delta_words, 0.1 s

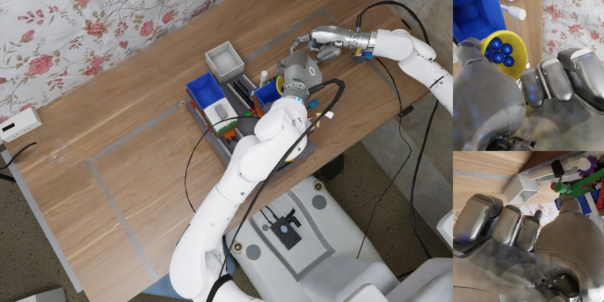R 220 1023 543, -63 67 -40, 54 0 -84, 35, tips -63 -139 237, -59 -183 237, -29 -143 139, -8 -143 134, 11 -149 126. L 158 853 387, -36 87 34, 35 -21 91, 75, tips -74 126 221, -77 218 222, -33 153 124, -12 156 120, 8 161 112. Camera 1205, 0 97 24, 100 0 0

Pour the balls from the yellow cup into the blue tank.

R right 0 tipaway 0 open 2t500500500i500500500 L right 37 down 9 near 2 tipnear 1 cw 3 tipleft 1 close 42t500500500i500500500m500500500
